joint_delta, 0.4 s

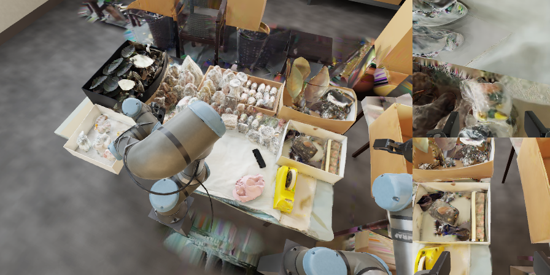R joints -72 -54 -110 -79 82 14, 376 -362 434, 48 0 -88, 3 -100 2, 87. L joints -22 -83 -142 -29 68 146, 364 568 108, 44 5 -90, -89 -12 -44, 71. Camera -156 59 1067, 47 20 -86, 40 -92 0

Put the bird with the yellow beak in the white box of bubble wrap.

R500500500500500500501 L484447495564504483500
